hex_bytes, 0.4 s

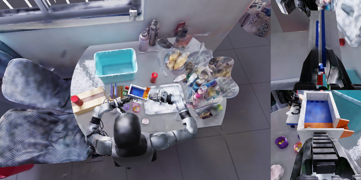R 99 896 316, -92 32 25, 26 1 96, 22. L -35 890 299, 92 12 38, -14 99 2, 8. Camera 1068, -1 93 37, 100 1 0

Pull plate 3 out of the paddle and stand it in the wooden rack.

8027FB800800800800FFF84E80B7C3800800800F21
